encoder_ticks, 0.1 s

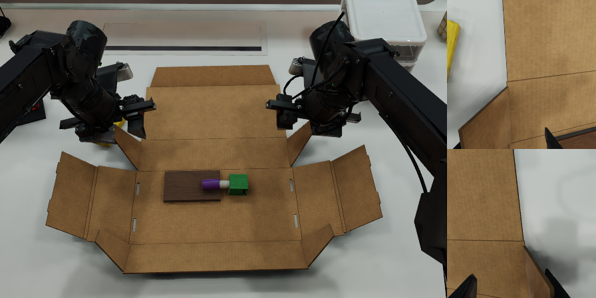R joints 15 134 119 -56 -14 16, 510 -134 53, 24 30 -92, 2 -95 -30, 51. L joints -11 134 121 -62 15 -14, 492 163 54, 16 -29 -94, 0 -95 30, 50. Camera 11 -7 698, 58 0 -82, 0 -100 0
2214,3576,3406,1414,1892,2230,51,1927,3568,3422,1338,2214,1893,50

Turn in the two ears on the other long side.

2259,3569,3456,1376,1975,2265,50,1880,3557,3460,1316,2133,1854,50
